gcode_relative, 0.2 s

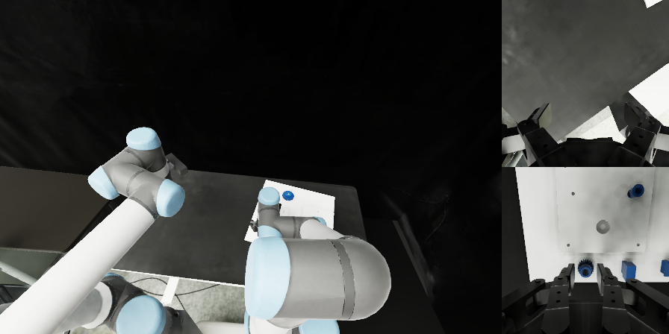R 360 -109 44, 0 0 -100, -27 -96 0, 27. L 336 247 307, 3 0 -100, -68 -74 -2, 85. Camera -127 -43 964, 70 1 -71, 3 -100 3

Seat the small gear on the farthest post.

T1 G91 G1 X-0.2 Y-0.6 Z-3.1 A0.0 B0.0 C0.0 S27.5
